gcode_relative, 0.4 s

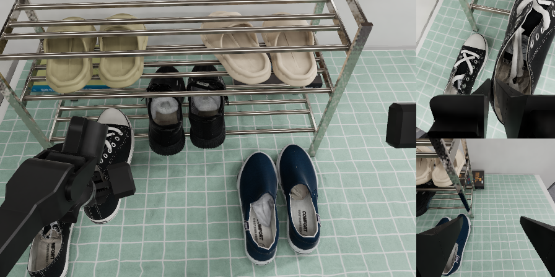R 349 -301 316, 75 -2 -66, -1 -100 1, 86. L 320 291 140, 41 25 -88, 34 -93 -11, 5. Camera 8 58 746, 58 -2 -81, -3 -100 0

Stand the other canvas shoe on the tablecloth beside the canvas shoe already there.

T2 G91 G1 X-58.3 Y15.5 Z-22.0 A-0.1 B0.2 C-2.8 S0.0
